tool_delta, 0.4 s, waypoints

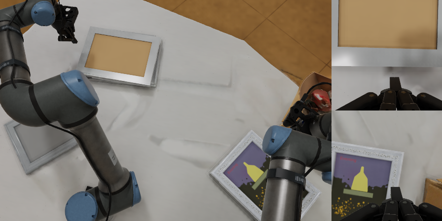R 409 870 194, -16 98 9, 59 2 81, 1. L -420 1018 673, 19 97 -14, -16 -11 -98, 1. Camera 1148, 0 95 31, 100 0 0

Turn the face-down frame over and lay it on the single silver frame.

R715619545508501479499 L500500500500500500499
